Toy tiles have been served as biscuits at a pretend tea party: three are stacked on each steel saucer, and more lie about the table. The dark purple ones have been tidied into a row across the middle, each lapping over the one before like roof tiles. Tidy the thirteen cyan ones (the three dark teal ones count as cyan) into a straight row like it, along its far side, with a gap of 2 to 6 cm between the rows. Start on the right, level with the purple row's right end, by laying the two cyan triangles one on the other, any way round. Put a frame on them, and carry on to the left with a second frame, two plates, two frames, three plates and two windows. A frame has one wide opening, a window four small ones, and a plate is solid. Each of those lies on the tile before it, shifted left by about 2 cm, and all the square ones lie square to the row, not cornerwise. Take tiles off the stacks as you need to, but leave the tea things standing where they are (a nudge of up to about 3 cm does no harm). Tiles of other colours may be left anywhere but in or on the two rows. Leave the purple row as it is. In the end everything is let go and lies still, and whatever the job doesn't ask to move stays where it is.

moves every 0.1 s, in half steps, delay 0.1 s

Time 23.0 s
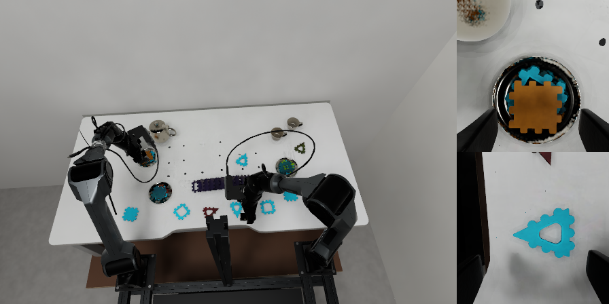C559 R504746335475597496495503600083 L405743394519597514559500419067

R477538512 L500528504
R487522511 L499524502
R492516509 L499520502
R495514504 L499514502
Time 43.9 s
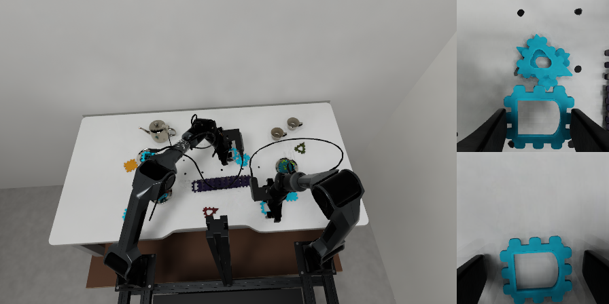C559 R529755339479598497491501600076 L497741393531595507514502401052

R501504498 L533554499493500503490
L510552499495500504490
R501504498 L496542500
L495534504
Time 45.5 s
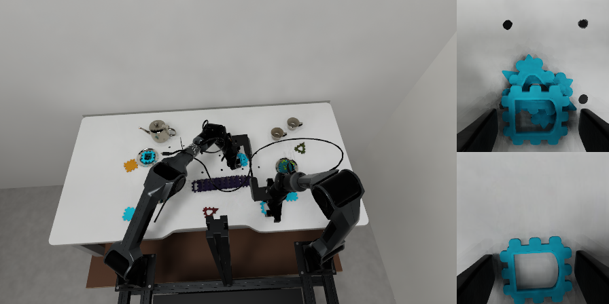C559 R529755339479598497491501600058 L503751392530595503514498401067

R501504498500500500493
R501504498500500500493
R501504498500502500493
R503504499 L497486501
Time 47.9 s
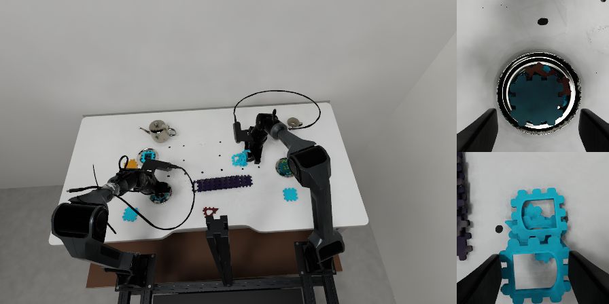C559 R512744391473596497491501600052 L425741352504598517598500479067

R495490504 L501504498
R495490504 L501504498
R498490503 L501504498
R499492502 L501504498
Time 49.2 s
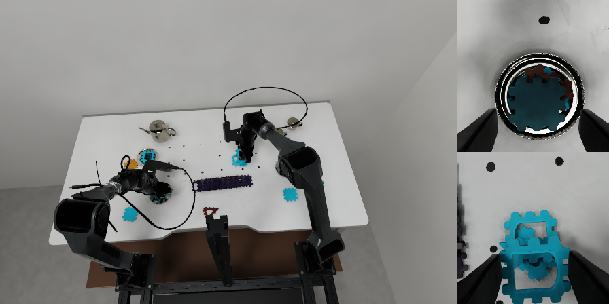C559 R503743393483599500491499600052 L425744353504599516598500480067

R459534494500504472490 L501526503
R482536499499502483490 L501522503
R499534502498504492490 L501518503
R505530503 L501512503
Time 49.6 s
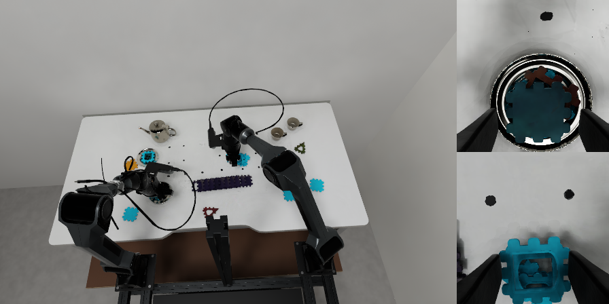C559 R495748391497600500490500600052 L425748353503599516598500480067

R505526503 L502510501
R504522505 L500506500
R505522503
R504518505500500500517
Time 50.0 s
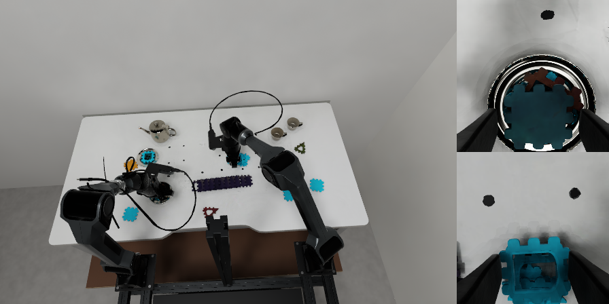C559 R496750391499600499491501600052 L425750353504599516598500480067

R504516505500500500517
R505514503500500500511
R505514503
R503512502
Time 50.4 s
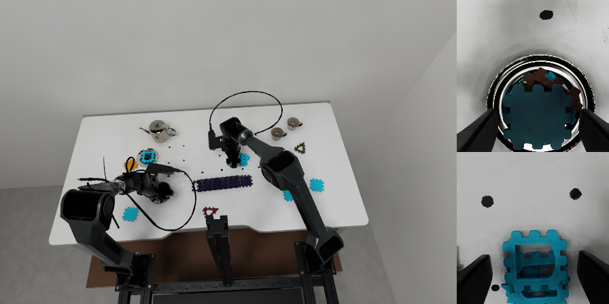C559 R496751391499600499491501600068 L426750353504599516598499480067

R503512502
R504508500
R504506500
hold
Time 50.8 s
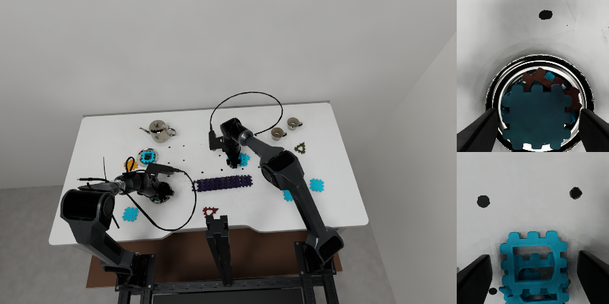C559 R496752391499600499491501600068 L426750353504599516598499480067

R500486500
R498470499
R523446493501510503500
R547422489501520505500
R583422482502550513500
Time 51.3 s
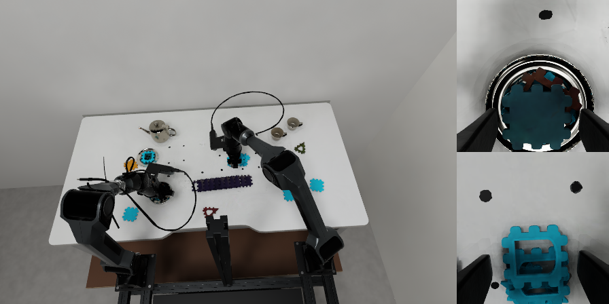C559 R498750391499600499493501600068 L426750353504599516598499480067

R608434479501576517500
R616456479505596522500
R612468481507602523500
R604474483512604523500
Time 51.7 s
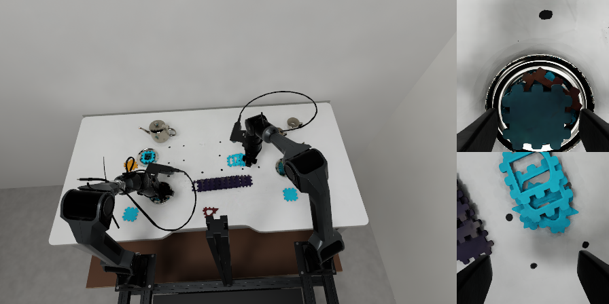C559 R517740387493600501533501594068 L426750353504599516598499480067

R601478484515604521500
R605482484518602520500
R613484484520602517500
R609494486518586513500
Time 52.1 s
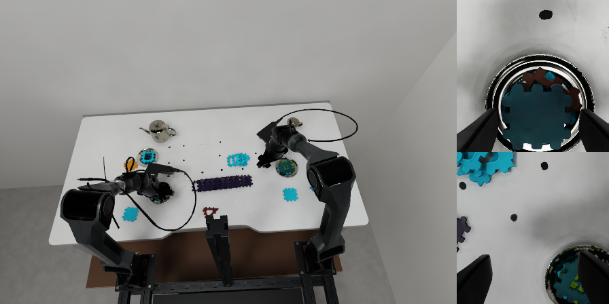C559 R536738383488598514580501560068 L426750353504599516598499480067

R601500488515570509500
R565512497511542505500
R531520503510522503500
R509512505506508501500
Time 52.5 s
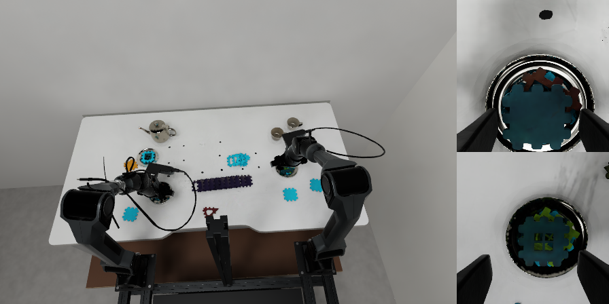C559 R551740381492597524596502527068 L426750353504599516598499480067

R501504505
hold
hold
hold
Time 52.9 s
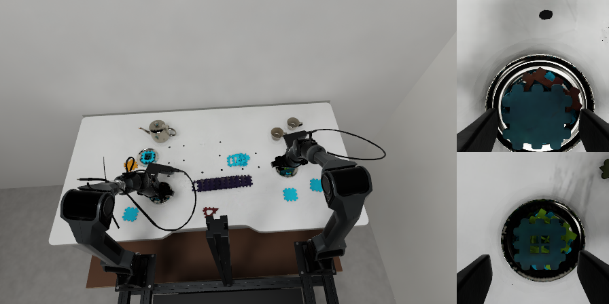C559 R552741382492596526597501526068 L426750353504599516598499480067

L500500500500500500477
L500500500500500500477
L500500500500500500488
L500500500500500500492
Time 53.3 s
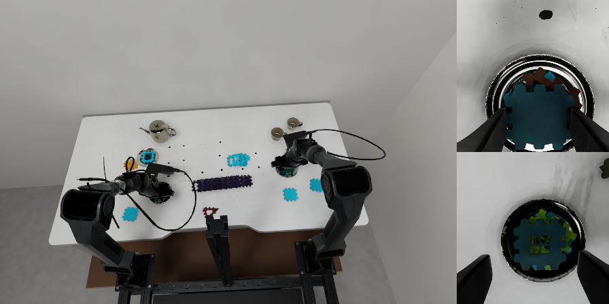C559 R552741382492596526597501525068 L426750353504599516598499480052

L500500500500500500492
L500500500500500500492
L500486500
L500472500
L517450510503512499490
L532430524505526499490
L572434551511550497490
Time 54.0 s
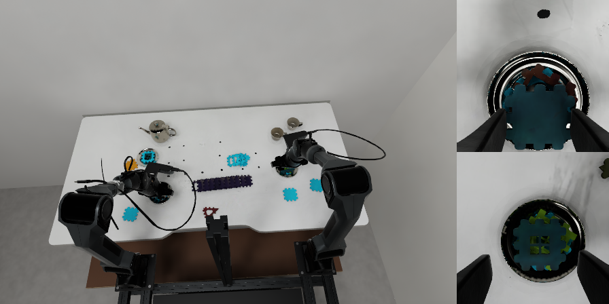C559 R552741382492596526597501525068 L426747353505599516598499478052

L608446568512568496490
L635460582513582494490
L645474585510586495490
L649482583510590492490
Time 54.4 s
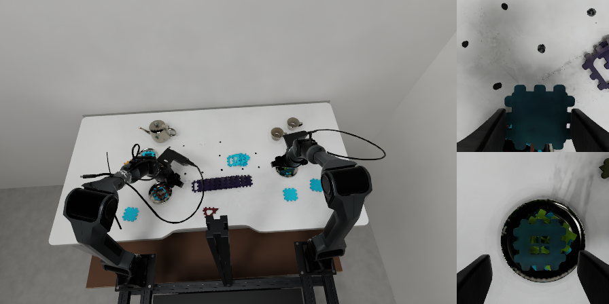C559 R552741382492596526597501525068 L442739365514597519583499444052

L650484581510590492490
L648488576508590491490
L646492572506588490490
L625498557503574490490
